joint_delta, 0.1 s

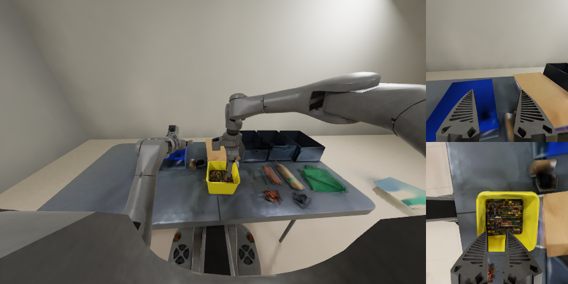R joints 13 -24 -107 -91 35 -63 58, 269 -69 138, 1 0 -100, 100 -2 1, 48. L joints 72 0 0 -118 -1 67 -1, 465 219 210, 90 -3 -44, -2 -100 1, 119. Base. Camera -242 27 619, 87 -1 -50, 0 -100 2

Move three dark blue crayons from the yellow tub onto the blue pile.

R462504501508499500468500 L500500500500500500500499
